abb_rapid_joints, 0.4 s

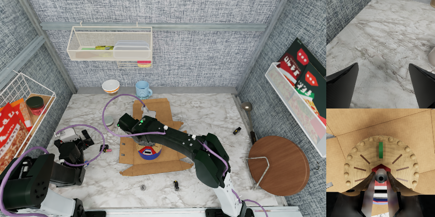R joints 56 123 108 -60 32 59, 312 37 110, 56 -13 -82, -15 -99 5, 19. L joints 7 91 10 72 -17 -5, 346 399 92, 90 41 -14, 42 -91 4, 85. Camera -76 -17 806, 65 -2 -76, -2 -100 1
T_ROB_R: MoveAbsJ [55.6,123.1,107.7,-59.9,32.3,58.8], vmax, fine, tool0;
T_ROB_R: g_MoveTo 18.9;
T_ROB_L: MoveAbsJ [6.7,90.7,10.3,71.8,-17.1,-4.6], vmax, fine, tool0;
T_ROB_L: g_MoveTo 84.8;

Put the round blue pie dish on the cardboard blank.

T_ROB_R: MoveAbsJ [55.9,121.7,106.0,-56.3,35.7,60.0], vmax, fine, tool0;
T_ROB_R: g_MoveTo 0.0;
